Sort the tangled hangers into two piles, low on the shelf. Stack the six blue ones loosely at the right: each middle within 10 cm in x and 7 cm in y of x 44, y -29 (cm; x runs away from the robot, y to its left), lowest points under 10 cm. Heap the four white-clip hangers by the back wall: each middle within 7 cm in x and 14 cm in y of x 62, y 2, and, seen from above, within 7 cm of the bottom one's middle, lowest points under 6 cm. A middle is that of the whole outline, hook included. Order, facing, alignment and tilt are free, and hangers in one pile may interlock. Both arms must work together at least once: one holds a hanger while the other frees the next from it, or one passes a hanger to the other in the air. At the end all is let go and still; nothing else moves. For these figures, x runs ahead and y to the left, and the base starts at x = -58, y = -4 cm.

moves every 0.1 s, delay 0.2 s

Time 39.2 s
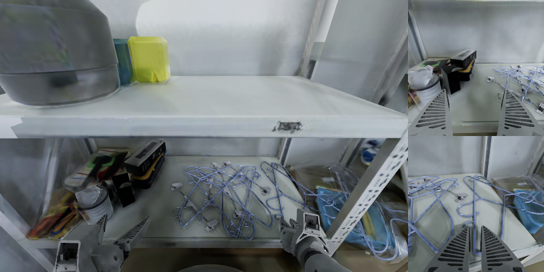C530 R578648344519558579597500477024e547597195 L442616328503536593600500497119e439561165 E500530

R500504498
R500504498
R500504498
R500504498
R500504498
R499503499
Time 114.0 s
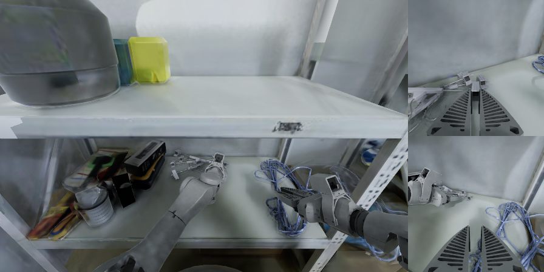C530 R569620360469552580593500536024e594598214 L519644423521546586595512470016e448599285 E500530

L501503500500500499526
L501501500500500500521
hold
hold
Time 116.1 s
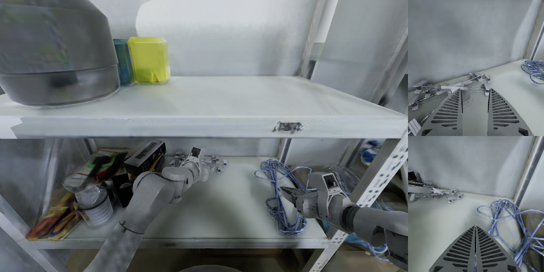C530 R577625368483554582598500520000e587603224 L498623402533547582592505460059e425602268 E500530

R542516547498525501500e464515559 L458488453496507499500
R537514543498522501500e469507555 L461489454496507499500
R525511531498515501500 L472493464497505500500
R516506522499510501500 L483497474498504500500
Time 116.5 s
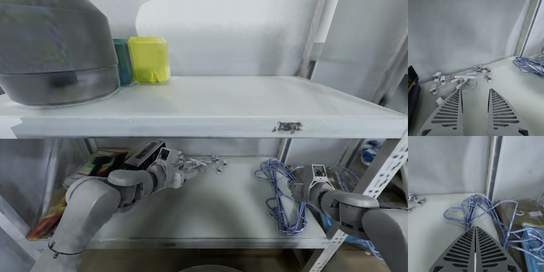C530 R594633385512558581599501485000e574610243 L479616386541549577588501453059e410599255 E500530

R508504511499505501500 L493499485498503500500e483488488
R502502504 L500501493e489492496
R502501501
R502502500 L501498500
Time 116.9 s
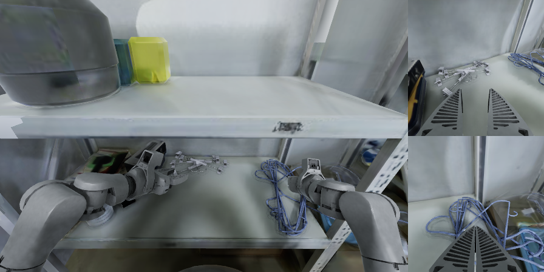C530 R598634391518558579597502477000e569610252 L474616379543551574586500450059e403595248 E500530

R502502499 L502498500
R502502499 L502499500
R502502499 L502499499
R502502499 L502499499
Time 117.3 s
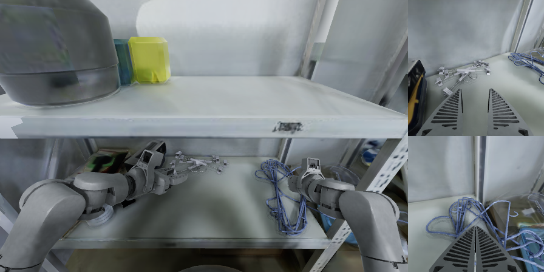C530 R598634391518559579597502477000e568610252 L474616379543551574587500450059e402594248 E500530

R502502499 L502499499
R502502499 L502499499
R502502500 L502499499
hold
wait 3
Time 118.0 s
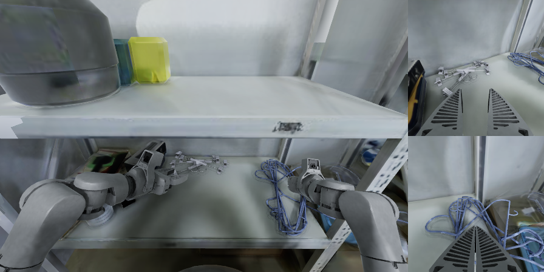C530 R598635391518559579597502477000e569610252 L475616379543551574586500450059e402594248 E500530

R503509504501501499500
R505520508
R501529506
R501532502500500499500
R499528500
R499523499
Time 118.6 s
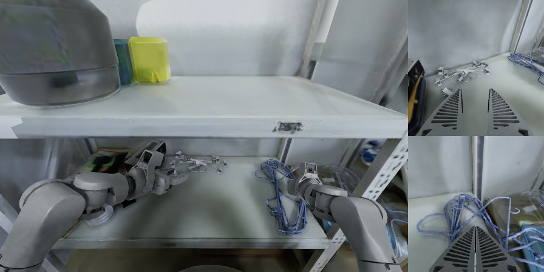C530 R600644393520558579597501475000e570611250 L475616379543551574586500450059e402594248 E500530

R494514499
R489509499
R483504499
R479502499
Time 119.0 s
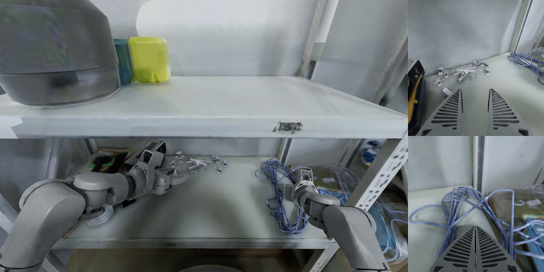C530 R599650393520558579597500476000e569611247 L475616379543551574586500450059e402594248 E500530

R476500500
R474498501
R472498501
R472499501
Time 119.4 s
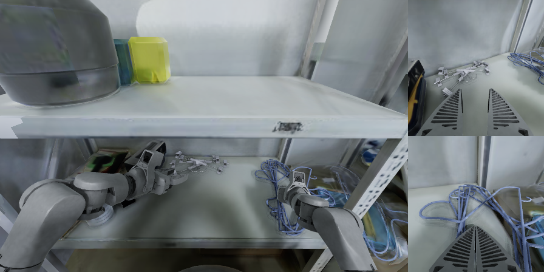C530 R592651393521558579597499475000e565611246 L475616379543551574586500450059e402594248 E500530

R473499501
R473499500
R474499500
R475499500
